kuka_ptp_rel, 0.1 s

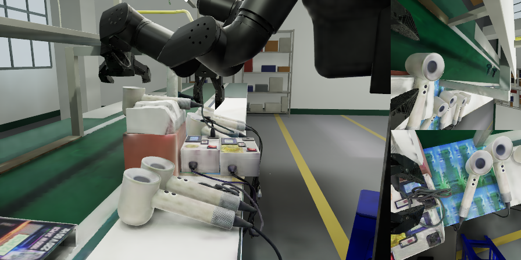R joints -101 -17 115 -106 113 -75 -16, 398 -105 180, 8 -18 -98, -99 -8 -7, 47. L joints -33 19 -17 -88 0 40 -56, 612 64 264, 44 -75 -50, -87 -50 0, 95. Camera -109 919 339, 47 -86 -21, -88 -48 -1

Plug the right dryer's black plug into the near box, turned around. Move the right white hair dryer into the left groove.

R: PTP_REL {A1 0.00, A2 0.00, A3 0.05, A4 0.00, A5 0.04, A6 0.03, A7 0.00}
R: GRIP(47.2)
L: PTP_REL {A1 -0.02, A2 0.12, A3 0.08, A4 0.03, A5 0.04, A6 -0.03, A7 -0.07}
L: GRIP(94.2)
